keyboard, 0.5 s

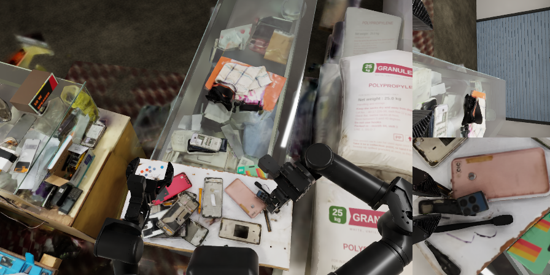R 232 1100 315, -8 99 -8, 79 12 60, 25. L -200 995 465, 15 25 96, 99 2 -16, 105. Camera 1134, -1 87 48, 100 2 0

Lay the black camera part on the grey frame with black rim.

R> a25 r2 w6 i1 e3 l1 x25
